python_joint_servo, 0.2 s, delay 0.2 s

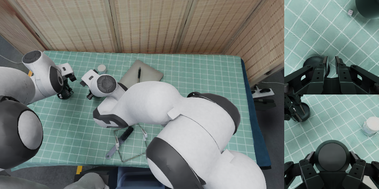R joints 33 35 12 -115 -14 178 -43, 495 263 99, 30 40 -87, 79 -61 -1, 68. L joints 7 17 11 -133 -7 150 34, 494 417 79, 0 0 -100, -83 -56 0, 17. Camera 164 6 885, 36 0 -93, 2 -100 1
right.servo_j([0.569, 0.610, 0.207, -2.003, -0.239, 3.110, -0.757])
right.gripper.move(0.068)
left.servo_j([0.123, 0.303, 0.191, -2.322, -0.116, 2.619, 0.594])
left.gripper.move(0.017)

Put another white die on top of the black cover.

right.servo_j([0.622, 0.764, 0.166, -1.825, -0.251, 3.093, -0.744])
right.gripper.move(0.028)
left.servo_j([0.185, 0.333, 0.238, -2.281, -0.160, 2.602, 0.566])
